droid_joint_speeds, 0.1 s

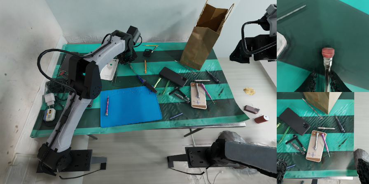R joints -13 78 99 -83 -6 -13, 283 -353 309, 48 0 -88, 2 -100 2, 94. L joints -29 155 144 -60 -12 -52, 531 59 16, 37 3 -93, 39 -91 12, 21. Camera -5 14 609, 48 -3 -88, -3 -100 1

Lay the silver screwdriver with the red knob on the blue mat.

[0.00, 0.00, 0.00, 0.00, 0.00, 0.00, 0.00, 0.00, 0.00, 0.02, -0.01, 0.00, 0.01, 0.77]
